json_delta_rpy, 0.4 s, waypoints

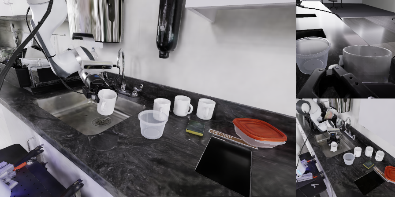R 401 -47 267, -36 -91 -19, -93 36 4, 70. Camera 13 -471 497, 80 48 -36, 54 -84 7

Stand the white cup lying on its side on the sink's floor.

{"arm": {"position": {"x": 16.0, "y": 55.6, "z": -131.9}, "rotation": {"roll": -1.6, "pitch": -1.3, "yaw": -1.2}, "grip": 0.34}}
